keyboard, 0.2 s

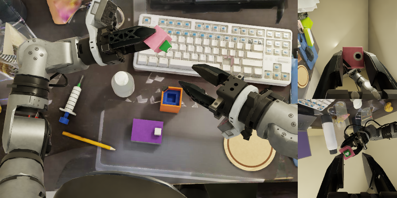R 69 505 156, -73 39 57, -66 -17 -73, 31. L 7 504 228, 94 -33 11, -31 -94 -16, 35. Camera 729, 0 97 23, 100 0 0

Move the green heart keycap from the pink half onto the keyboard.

R> a4 r9 w1 i4 l7 x1 L> a1 x35
